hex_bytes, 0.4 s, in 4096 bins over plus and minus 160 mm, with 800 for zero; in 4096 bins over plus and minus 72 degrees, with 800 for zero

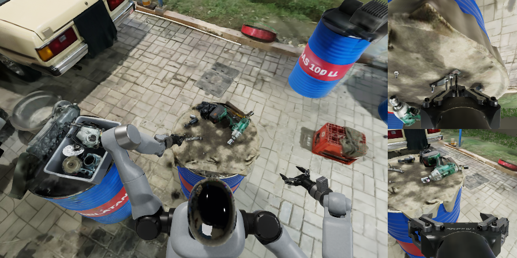R 505 1086 403, -30 60 75, 92 -2 38, 102. L -73 1200 669, 48 69 54, -75 0 66, 6. Camera 1252, -1 85 52, 100 1 0

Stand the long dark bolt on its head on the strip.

80080080080080080000081980885F800800800FB6
